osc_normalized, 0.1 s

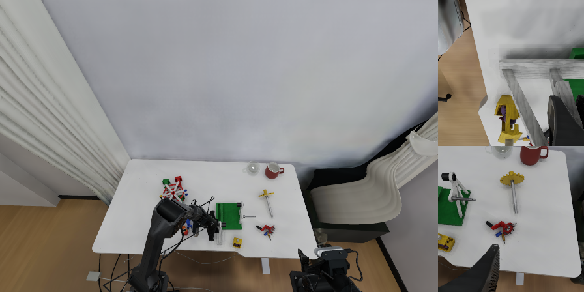R 93 -302 346, 75 5 -66, 9 -100 2, 100. L 249 50 71, -1 -42 -91, 100 0 -1, 13. Camera -63 62 1103, 66 -1 -75, 1 -100 2

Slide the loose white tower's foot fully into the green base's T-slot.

[0.000, 0.000, 0.000, 0.000, 0.000, 0.000, -1.00, 0.000, 0.000, 0.000, 0.000, 0.000, 0.000, 0.53]
